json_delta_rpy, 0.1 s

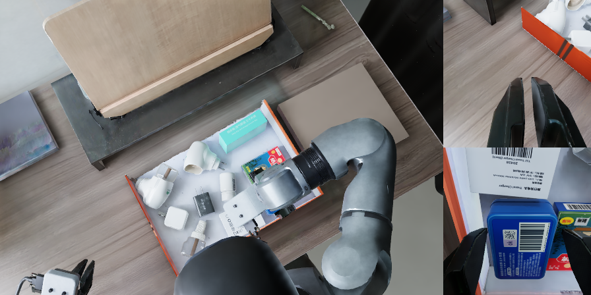R 173 -137 35, 1 -7 -100, 100 3 1, 64. L 204 210 114, 60 -56 -58, -68 -74 2, 7. Camera 90 13 975, 22 -11 -97, -46 -89 0

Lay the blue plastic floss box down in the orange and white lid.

{"right": {"position": {"x": 0.4, "y": -0.1, "z": -0.1}, "grip": 0.87}, "left": {"grip": 0.08}}
